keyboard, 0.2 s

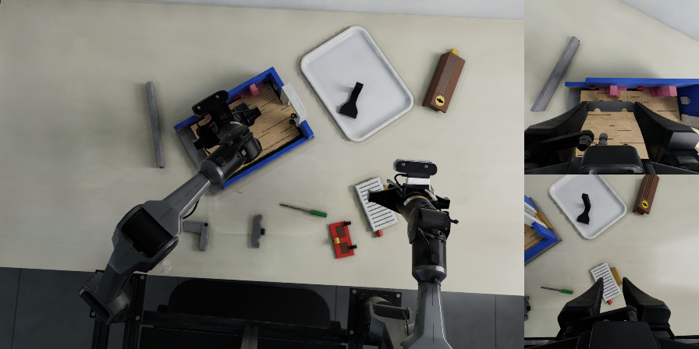R 303 1159 133, 3 92 40, 100 1 -9, 34. L -95 1227 303, -25 86 44, 87 0 50, 79. Camera 1315, 0 99 14, 100 0 0

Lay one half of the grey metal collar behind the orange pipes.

L> x40
